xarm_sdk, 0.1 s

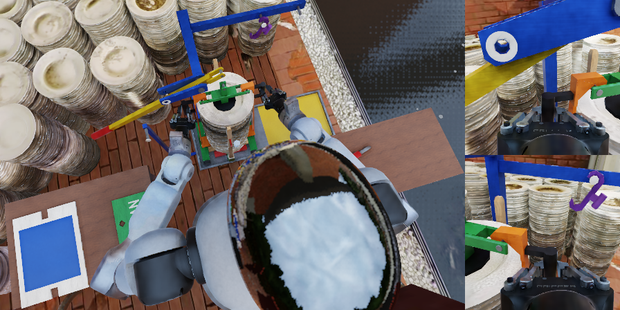R 498 -197 543, 88 17 -45, 23 -97 7, 21. L 508 119 544, 90 -23 -37, -27 -96 -6, 21. Camera 50 58 1474, 22 -6 -97, -28 -96 0
right.set_servo_cartesian([497.6, -196.7, 542.6, 171.0, -63.0, 21.2])
right.set_gripper_position(176)
left.set_servo_cartesian([508.2, 119.1, 544.0, -170.0, -68.2, -24.9])
left.set_gripper_position(175)

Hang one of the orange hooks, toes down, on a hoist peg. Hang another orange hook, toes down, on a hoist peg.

right.set_servo_cartesian([498.6, -197.5, 549.0, 165.1, -61.8, 26.4])
right.set_gripper_position(0)
left.set_servo_cartesian([508.2, 119.8, 549.9, -163.7, -67.4, -31.2])
left.set_gripper_position(0)
